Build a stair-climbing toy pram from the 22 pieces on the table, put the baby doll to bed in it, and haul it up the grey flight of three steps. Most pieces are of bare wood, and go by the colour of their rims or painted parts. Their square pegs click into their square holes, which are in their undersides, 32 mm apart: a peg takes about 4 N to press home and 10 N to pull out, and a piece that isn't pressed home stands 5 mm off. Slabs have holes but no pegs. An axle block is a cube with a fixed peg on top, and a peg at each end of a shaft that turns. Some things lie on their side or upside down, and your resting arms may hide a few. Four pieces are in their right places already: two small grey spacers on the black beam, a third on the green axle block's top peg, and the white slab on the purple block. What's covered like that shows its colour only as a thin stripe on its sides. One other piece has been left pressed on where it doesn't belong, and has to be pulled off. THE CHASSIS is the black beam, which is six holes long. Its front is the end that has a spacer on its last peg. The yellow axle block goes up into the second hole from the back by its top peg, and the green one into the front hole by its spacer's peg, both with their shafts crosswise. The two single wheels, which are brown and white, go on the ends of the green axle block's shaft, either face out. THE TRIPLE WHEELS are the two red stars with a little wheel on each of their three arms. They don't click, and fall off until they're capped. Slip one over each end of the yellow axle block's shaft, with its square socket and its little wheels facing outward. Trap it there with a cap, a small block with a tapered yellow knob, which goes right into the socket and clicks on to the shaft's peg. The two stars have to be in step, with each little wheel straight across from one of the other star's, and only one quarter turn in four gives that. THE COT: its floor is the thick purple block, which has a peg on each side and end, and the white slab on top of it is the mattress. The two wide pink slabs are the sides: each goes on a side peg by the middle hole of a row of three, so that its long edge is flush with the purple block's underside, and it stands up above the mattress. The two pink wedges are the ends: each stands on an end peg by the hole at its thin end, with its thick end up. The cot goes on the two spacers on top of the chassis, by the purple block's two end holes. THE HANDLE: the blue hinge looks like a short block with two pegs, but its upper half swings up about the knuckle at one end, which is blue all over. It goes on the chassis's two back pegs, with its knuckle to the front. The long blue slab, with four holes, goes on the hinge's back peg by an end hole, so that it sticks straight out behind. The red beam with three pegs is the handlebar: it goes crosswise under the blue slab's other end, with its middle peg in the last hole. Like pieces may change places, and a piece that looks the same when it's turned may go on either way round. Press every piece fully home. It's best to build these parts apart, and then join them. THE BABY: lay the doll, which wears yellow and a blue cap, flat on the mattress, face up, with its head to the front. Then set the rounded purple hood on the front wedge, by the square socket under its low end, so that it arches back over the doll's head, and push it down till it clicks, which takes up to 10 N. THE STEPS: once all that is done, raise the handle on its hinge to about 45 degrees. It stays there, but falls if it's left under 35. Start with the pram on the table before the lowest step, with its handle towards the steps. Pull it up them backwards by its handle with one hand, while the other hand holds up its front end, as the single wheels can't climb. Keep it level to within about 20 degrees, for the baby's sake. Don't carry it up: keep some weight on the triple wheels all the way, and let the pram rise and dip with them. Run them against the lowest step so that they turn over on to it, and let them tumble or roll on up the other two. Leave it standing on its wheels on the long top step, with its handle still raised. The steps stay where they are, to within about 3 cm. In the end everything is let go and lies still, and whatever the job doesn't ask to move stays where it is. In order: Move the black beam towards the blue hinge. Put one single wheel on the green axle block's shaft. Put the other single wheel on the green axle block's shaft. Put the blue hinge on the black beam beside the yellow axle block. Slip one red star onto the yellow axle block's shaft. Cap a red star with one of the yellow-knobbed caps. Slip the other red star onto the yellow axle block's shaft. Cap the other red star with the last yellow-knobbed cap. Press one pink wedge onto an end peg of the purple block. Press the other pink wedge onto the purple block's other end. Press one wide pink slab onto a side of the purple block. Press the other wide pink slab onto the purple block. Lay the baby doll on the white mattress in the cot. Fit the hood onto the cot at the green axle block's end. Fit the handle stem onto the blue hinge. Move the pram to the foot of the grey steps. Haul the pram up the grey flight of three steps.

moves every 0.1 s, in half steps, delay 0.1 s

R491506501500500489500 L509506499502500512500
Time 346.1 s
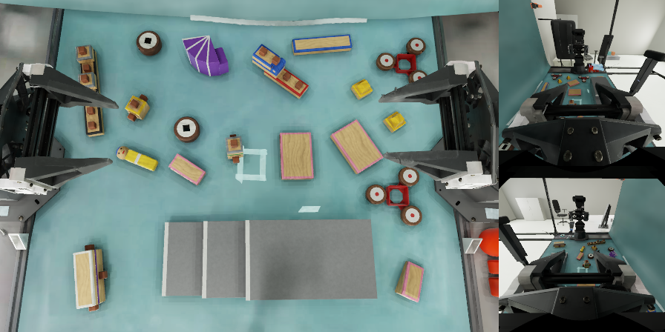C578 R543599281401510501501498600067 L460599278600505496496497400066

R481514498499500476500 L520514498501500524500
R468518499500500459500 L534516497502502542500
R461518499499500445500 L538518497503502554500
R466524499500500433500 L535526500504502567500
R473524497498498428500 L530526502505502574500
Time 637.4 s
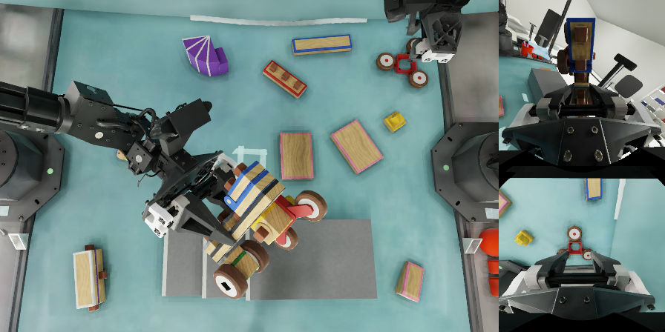C578 R586656344501600502501498600053 L497618247572497431445437445031

R508516486493500497500 L489524495465512537490
R508516486493500497500 L490524498466510540490
R508516486493500497500 L487526499467510542490
R505514487494500498500 L486528498467512542490
R505514487494500498500 L484528497467512542490
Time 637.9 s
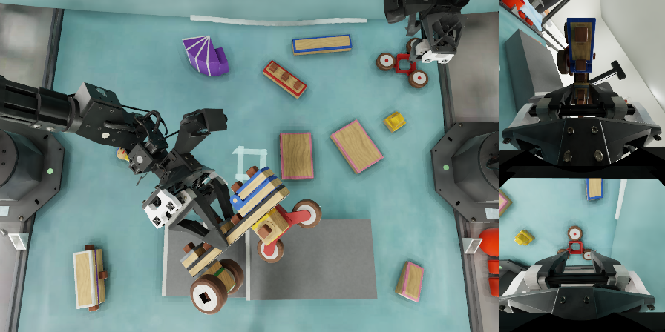C578 R586656344501600502501498600053 L494621245566498425464412470031

R506514485494500498500 L484526497469510541490
R507514488494500498500 L485524500473508538490
R508514486494500498500 L485524500476508536490
R507514488494500498500 L487528501480506531490
R508514486494500498500 L488528502485506526490
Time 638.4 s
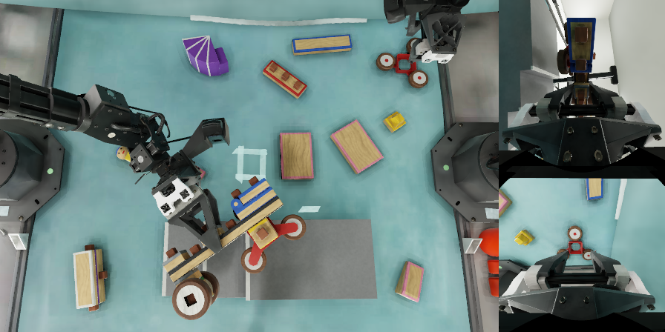C578 R586656344501600502501498600053 L490625244559500419495400497031

R506514485494500498500 L493530506491502516490
R508514486494500498500 L497532507497500507490
R507514488494500498500 L501524509
R507514488494500498500 L501516507
R506514485494500498500 L503508508
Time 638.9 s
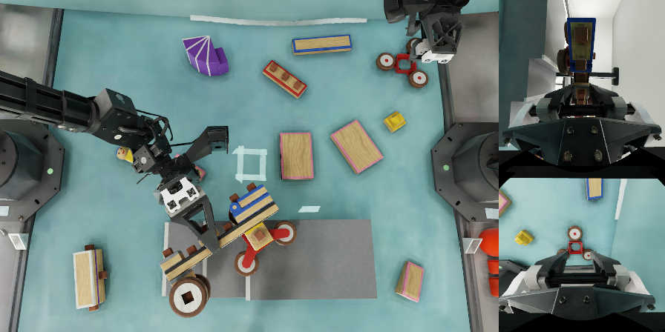C578 R586656344501600502501498600053 L489629243557500418503400502031

R506514485494500498500 L501506507
R508514486494500498500 L501508507
R507514488494500498500 L503508508
R507514488494500498500 L503508508
R506514485494500498500 L503506508
R506514485494500498500 L503506508
R507512488 L501506507
R507514488494500498500 L501506507
R508514486493500497500 L503506508
R507514488494500498500 L503506508
R507528479493500497500 L503504508
R505542474491500496500 L503504508
R507550468490500493500 L503506508
R506554466490500493500 L502506510
R505550472491500496500 L503506508
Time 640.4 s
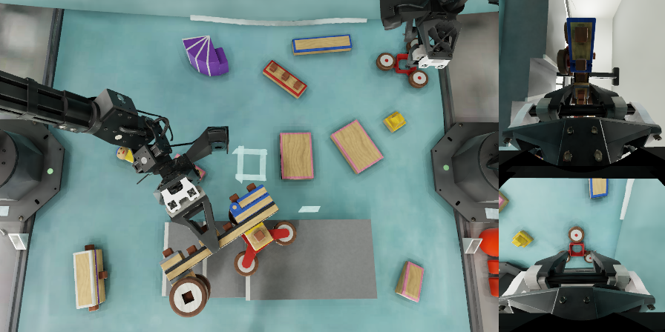C578 R586661342502600500502500600053 L489629243557501418504400502031

R505546478493500497500 L503506508
R506542481494500498500 L503504508
R506542481494498498500 L501506507
R506528485496500498500 L503506508
R503514493 L501506507
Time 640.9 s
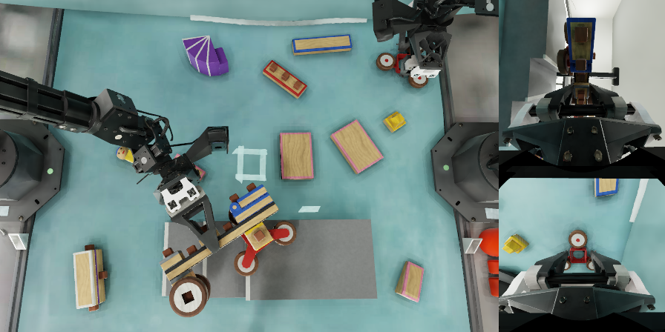C578 R586667342502600500501500600053 L489629243557501418504400502031

R505510489 L503506508
R505510489 L503506508
R505510489 L501506507
R505510489 L501506507
R504508491 L503506508
R504508491 L503506508
R505510489 L503506508
R505510489 L503504508
R504510491 L503504508
R504508491 L501506507
R504508491 L503506508
R504508491 L501506507
R504508491 L501506507
R504510491496500498460 L503504508
R504508491496500498460 L503506508
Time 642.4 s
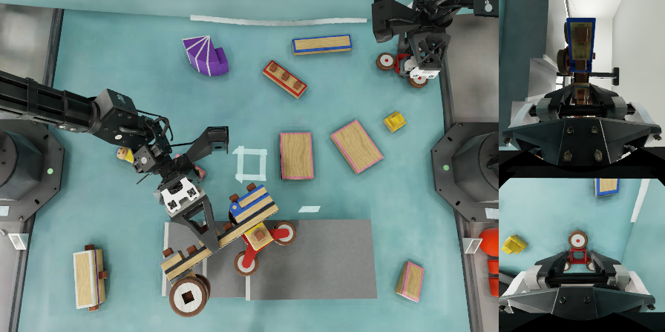C578 R586667342502600500501500600040 L489629243557501418504400502031

R505510489496500498460 L503506508
R504508491496500498461 L503506508
R504508491496500498461 L503506508
R504508491 L503504508
R506508492 L500504504
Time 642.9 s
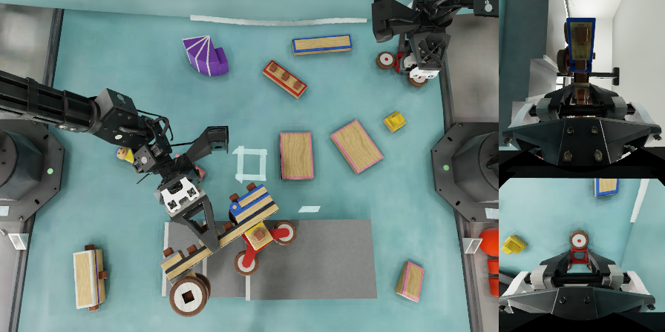C578 R586667342502600500502500600039 L489630244557501418503400501031

R505510489 L502504505
R504508491 L500504504
R504508491 L501504503
R505510489 L501504503
R505510489
R505508489
R504508491
R505508489
R505510489
R504508491
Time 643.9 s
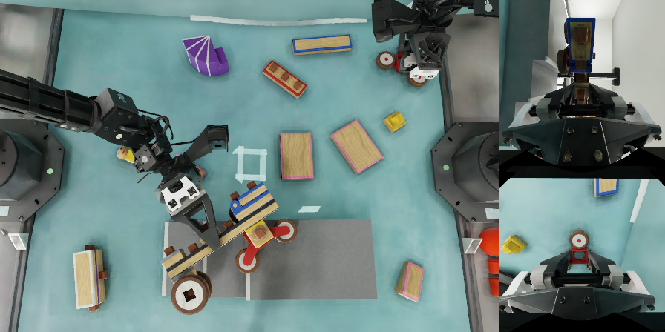C578 R586667342502600500502500600039 L489630244557501418503400501031

R505510489
R507508490
R504508491 L498508504501500498490
R505508489 L498516506503500497490
R504508491 L500516504
R504508491 L503512503501496498490
R505510489 L502508501
R505510489 L499506502
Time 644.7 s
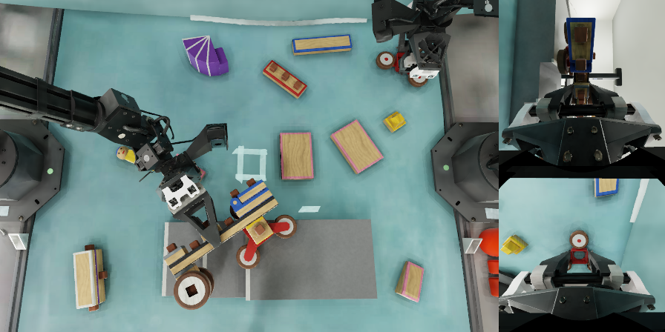C578 R586667342502600500502500600039 L489633245559501419501400499031

R505510489 L499506497
R505510489 L499508497
R505508489 L499506497
R505508489 L498510499
R505508489 L498506495499504502490
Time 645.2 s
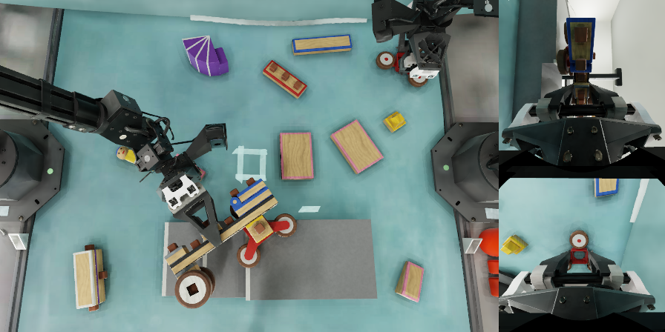C578 R586667342502600500502500600039 L489634246559500420499400500031

R505508489 L498504490500506504490
R504508491 L499504491
R505510489 L498504490
R505510489 L498504490
R505508489 L499504493
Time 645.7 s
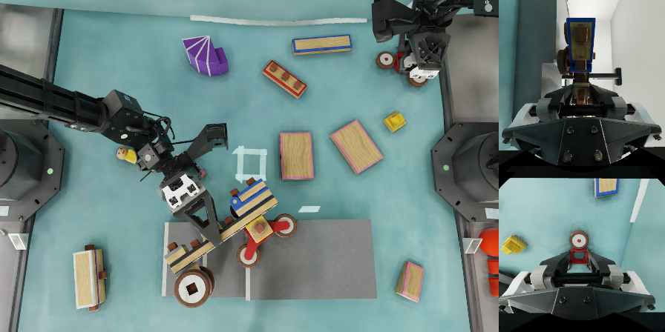C578 R586667342502600500502500600039 L489634246559499419499400500031

R505508489 L499504493
R505508489 L499504491
R505508489 L498504490
R505508489 L499504493
R505508489 L499504491
R504508491 L499504491
R504508491 L498504490
R504508491 L499504491
R504508491 L499504491
R504508491 L499504491
R503484493 L499504493
R501460492 L499504493
R462432501500510500490 L499504491
R420414514504518502490 L499504491
R381404508506522501490 L499504491
R367400496504524502490 L499504493
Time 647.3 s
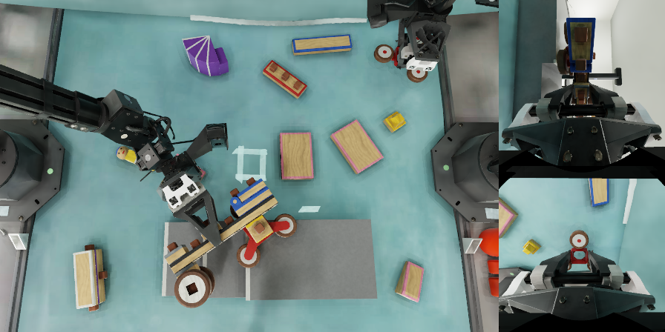C578 R577656341504600497513503599039 L489634246559499419499400500031

R365396480504524502490 L499504493
R368398468502524501490 L499504493
R375398451504524502490 L499504493
R379398442504524502490 L499504493
R389396429504524502490 L499502493
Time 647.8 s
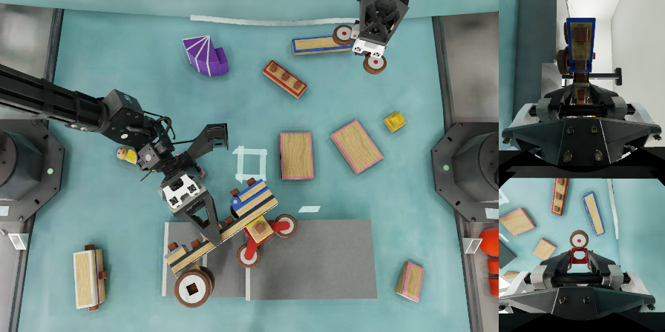C578 R552637334505600497532502595039 L489634246559499419499400500031

R394396418504524502490 L499504493
R393406409504526502490 L499504493
R392416402504524502490 L498504495
R388434396503524503490 L498502495
R386446391505524504490 L498504495
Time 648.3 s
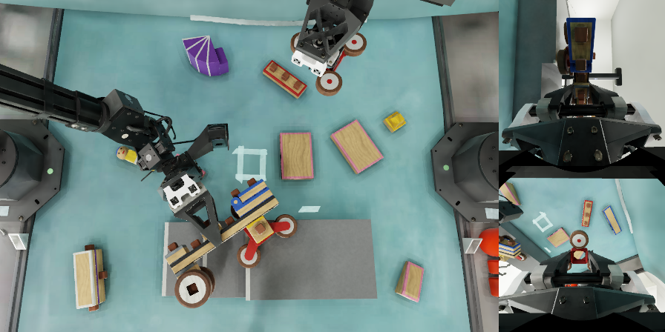C578 R526618312506600497555500584039 L490633246558500419500400500031

R391460382505524504490 L498502495
R398464372504524506490 L498502495
R410470364504524506490 L499502493
R421472358504522506490 L498504495
R437476352504522506490 L498504495
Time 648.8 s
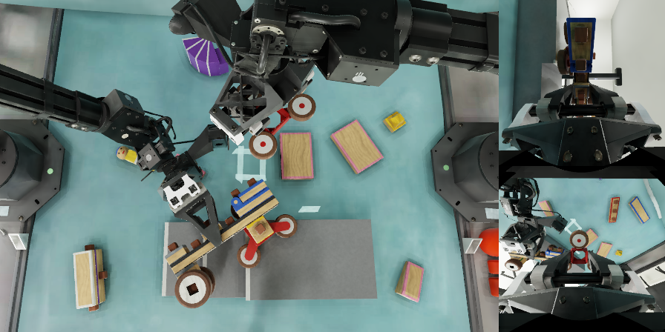C578 R507615288506600497570498572039 L490633246558500419500400500031

R448478347502522505490 L498504495
R463480356502520505490 L498502495
R477484366502520505490 L496502494
R488490395501516507490 L496502494
R494498417501510507490 L496504494
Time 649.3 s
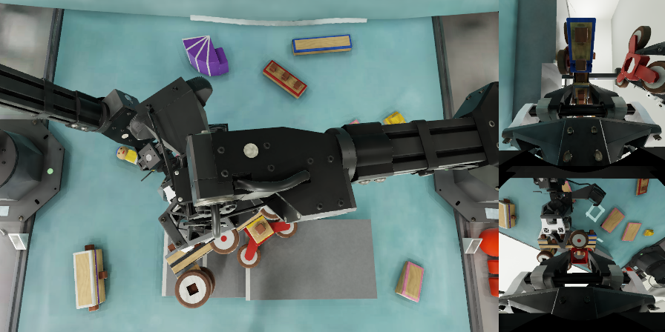C578 R497616254507600498582495557039 L490633246558500419500400500031

R496502457501506509490 L500502496
R496502483501502509490 L498502495
R497494501499502506490 L496504494
R498480504499502506490 L496502494
R500476504499502506490 L498502495
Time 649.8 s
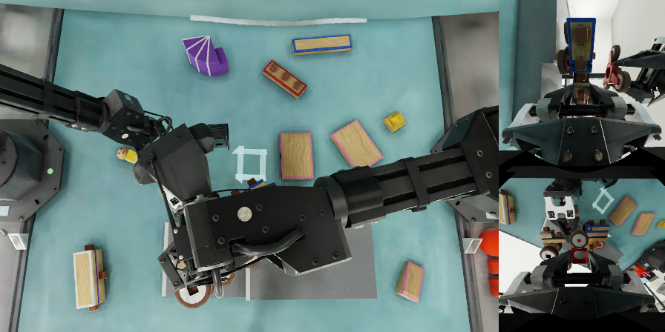C578 R497620248507600498583495556039 L490633246558500419500400500031

R500476504501502507490 L496502494
R500474504501502507490 L496504494
R500474504501502507490 L498504495
R501474503499502506490 L498504495
R501476503499502506490 L496502494
R501474503499502506490 L498504495
R500474504499502506490 L498502495
R500474504499502506490 L498502495
R499474506501502507490 L498504495
R500476504501502507490 L496504494
R500476504499502506490 L496502494
R501474503499502506490 L496504494
R500474504499502506490 L498502495
R529480519503496514490 L498504495
R559486534505490519490 L498502495
R547480528502492520490 L498504495
R526480515500494515490 L498502495
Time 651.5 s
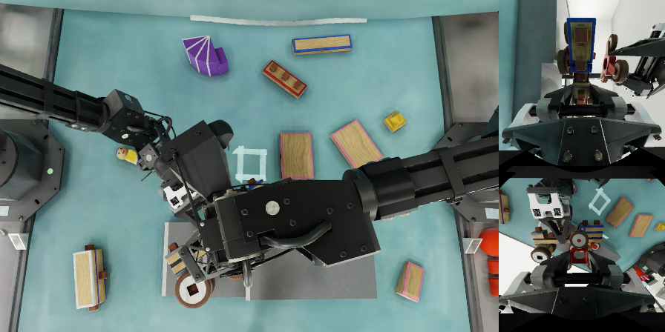C578 R502622251503600500582497558039 L490633245558500419500400500031

R509492510501498509490 L498502495
R503492508501498507490 L498502495
R504492506501498509490 L498502495
R503488508501500509490 L496504494
R502482505501500509490 L498504495
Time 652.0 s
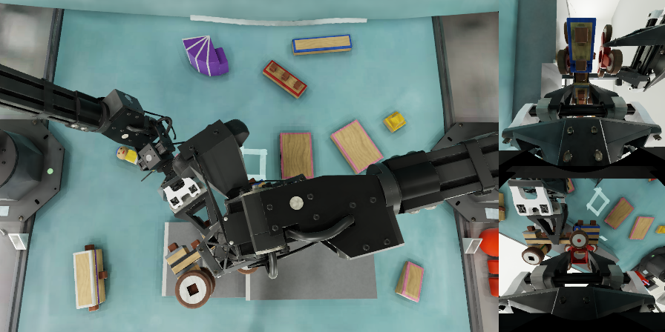C578 R505626252502600500581499559039 L490633245558500419500400500031

R499474506501500509490 L497502497
R501480503499500506490 L497502497
R500486500498502504490 L496502494
R500484500 L498504495
R499482502 L497502497
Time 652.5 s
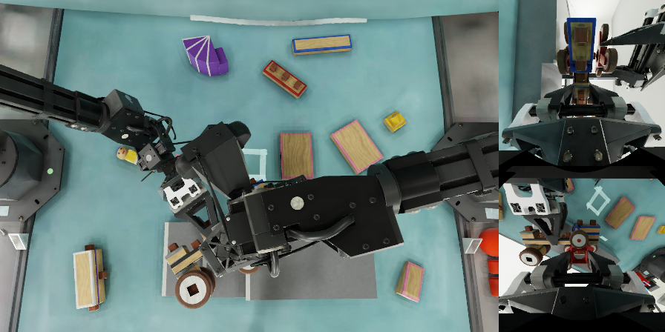C578 R505627252502600499581499559039 L490634245558500419500400500031

R498482504 L497502497
R498482506 L497502497
R498484504 L498504495
R499484506 L497502497
R498484504 L497502497
R498484504 L498502495
R498484504 L497502497
R498484504 L497502497
R498484504 L497504497
R498486504 L497502497
R499486502 L497502497
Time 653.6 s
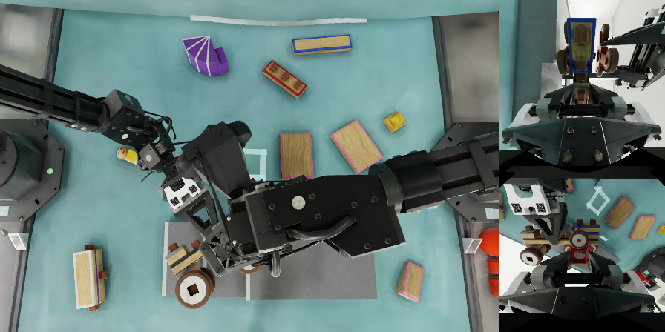C578 R505627252501600499581499559039 L490634245558500419500400500031

R498488504 L497502497
R499488502 L497502497
R497488501 L497502497
R499488502 L497502497
R499490502 L497502497
R497490501 L497502497
R499488502 L497500497
R499486502 L497502497
R498490504
R499488502 L497502497
R499488502
R499490502 L497502497
R498490504
R497490501 L497502497
R496488505502492505490 L497502497
R493488510505484509490 L497502497
R494494508503486508490 L497502497
R498500504502492505490 L497502497
R499506502 L497502497
R500504500 L497502497
